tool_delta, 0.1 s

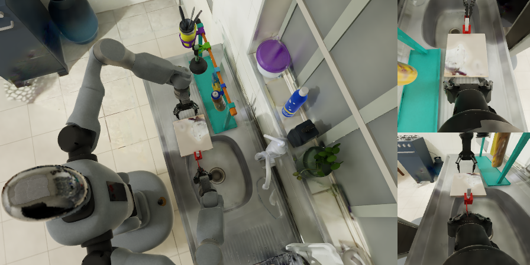R -1 1434 240, -17 75 65, 97 0 25, 4. L -65 1438 516, 8 94 -33, -96 -1 -27, 90. Camera 1444, 0 96 29, 100 0 0

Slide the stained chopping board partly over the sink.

R504501503500500500496 L500500500500500500499
